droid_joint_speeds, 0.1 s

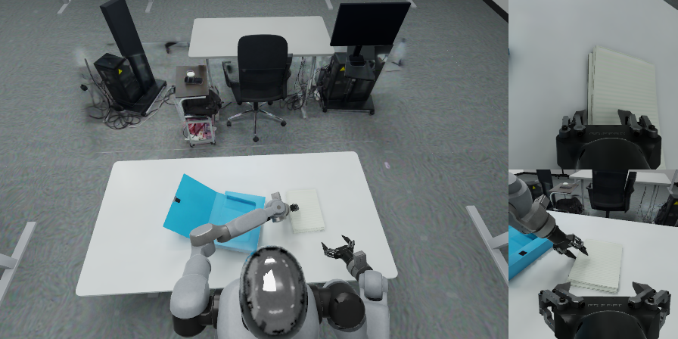R joints -120 74 71 136 19 -32 -37, 303 -339 194, 79 21 -57, 26 -96 2, 102. L joints 19 -84 46 -69 -121 10 -49, 536 -208 24, 38 -42 -82, 7 -87 48, 57. Camera -89 40 1383, 56 -3 -83, -4 -100 0

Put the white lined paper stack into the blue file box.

[0.00, 0.00, 0.00, 0.00, 0.00, 0.00, 0.00, 0.00, 0.03, -0.02, 0.04, 0.05, 0.03, -0.02, 0.05, 0.65]
